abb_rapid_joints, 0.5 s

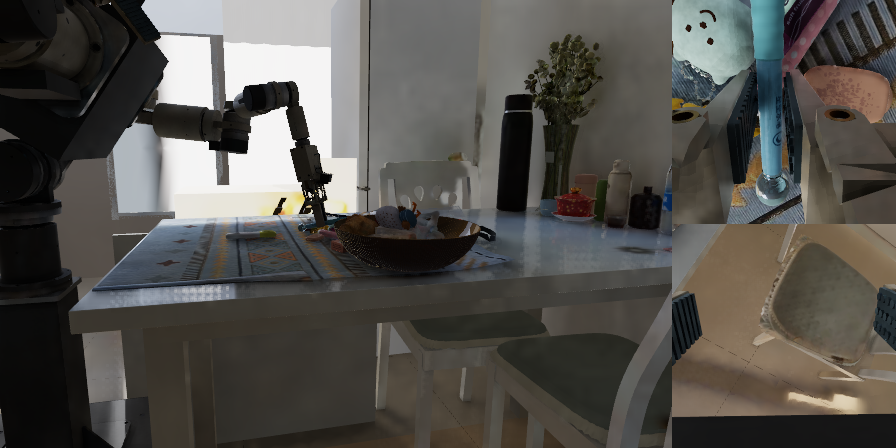R joints 132 25 122 117 -69 83 5, 212 -486 338, 56 -1 -83, 46 -83 32, 76. L joints -28 109 -5 -53 -72 81 -42, 469 66 40, 21 -13 -97, -50 -87 0, 13. Camera 273 -960 214, 22 96 -17, 98 -22 0
T_ROB_R: MoveAbsJ [131.5,25.2,122.1,117.0,-69.2,82.5,4.6], vmax, fine, tool0;
T_ROB_R: g_MoveTo 75.6;
T_ROB_L: MoveAbsJ [-28.3,108.9,-5.0,-52.7,-71.7,81.3,-41.9], vmax, fine, tool0;
T_ROB_L: g_MoveTo 12.5;

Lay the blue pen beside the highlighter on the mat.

T_ROB_L: MoveAbsJ [-33.1,108.7,-5.0,-53.7,-76.2,83.0,-42.6], vmax, fine, tool0;
T_ROB_L: g_MoveTo 3.2;
